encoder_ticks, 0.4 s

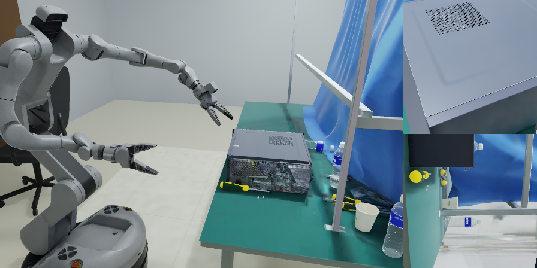R joints -58 -22 -61 -98 -59 -59 -31, 505 -69 144, 100 -1 0, 0 -1 100, 119. L joints 5 72 54 -90 -74 33 -4, 717 357 210, 72 -24 -65, -32 -95 0, 119. Base. Camera 1049 -1168 703, -27 90 -34, 96 29 0
1388,1793,1356,932,1380,1379,1690,119,2103,2868,2660,1023,1202,2423,1997,119,0,0,2048

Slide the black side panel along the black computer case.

1388,1793,1357,932,1380,1379,1691,120,2103,2868,2660,1023,1202,2423,1997,119,20,0,2055
